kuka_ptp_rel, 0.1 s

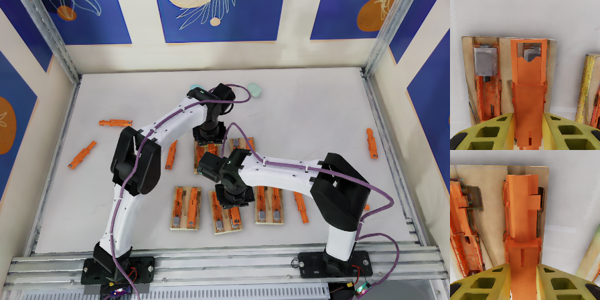R joints 59 104 73 -57 1 52, 172 -26 51, 1 2 -100, 13 -99 -1, 18. L joints -36 129 112 -67 -4 -39, 381 40 66, 13 -1 -99, 7 -100 2, 18. Camera -178 -4 954, 51 0 -86, -3 -100 -2

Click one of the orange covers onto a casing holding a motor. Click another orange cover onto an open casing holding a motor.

R: PTP_REL {A1 -0.05, A2 0.03, A3 0.03, A4 -0.02, A5 0.00, A6 -0.09}
R: GRIP(3.2)
L: PTP_REL {A1 0.00, A2 -0.13, A3 -0.50, A4 0.42, A5 0.05, A6 -0.06}
L: GRIP(4.9)
